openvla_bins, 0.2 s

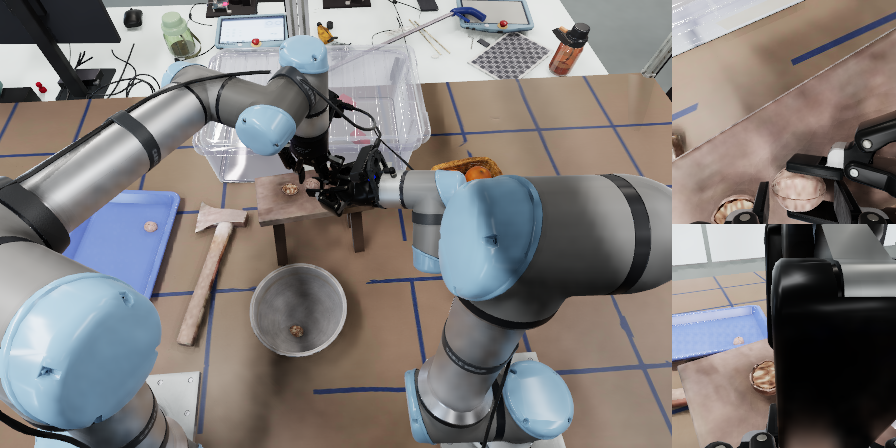R -47 -83 900, -87 -8 48, 34 -80 49, 32. L -51 -94 884, 0 52 85, 94 29 -18, 46. Camera 935, -1 -52 -85

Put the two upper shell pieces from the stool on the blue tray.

128 128 128 128 128 128 0 128 128 128 128 129 129 119
